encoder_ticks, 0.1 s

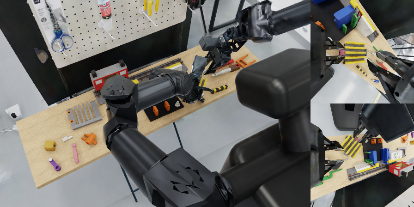R joints -102 -44 133 -91 -58 17 26, 513 -201 213, 19 40 -90, 98 -16 13, 33. L joints -71 11 -99 -80 101 38 33, 452 -107 158, 35 -36 -86, -72 -69 -1, 20. Camera -75 335 1080, 50 -26 -83, -45 -89 0
893,1543,3559,1008,1392,2241,2349,33,1244,2176,927,1136,3198,2484,2427,20

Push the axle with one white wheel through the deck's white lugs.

923,1591,3582,1115,1477,2169,2424,34,1247,2131,924,1206,3175,2487,2380,0
